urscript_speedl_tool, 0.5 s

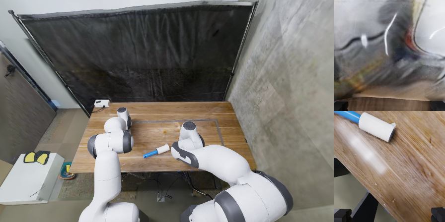R 134 939 440, 0 100 0, 66 -1 75, 78. L -333 1141 715, 1 100 0, -28 1 96, 78. Camera 1165, 1 77 64, 100 -2 0

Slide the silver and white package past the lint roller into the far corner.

speedl(in_tool([0.215, -0.041, 0.171, 0.00, 0.00, -1.46]), a=5) # right
rq_move(0) # right
speedl(in_tool([-0.021, 0.000, -0.036, 0.00, 0.00, 0.00]), a=5) # left
rq_move(0) # left
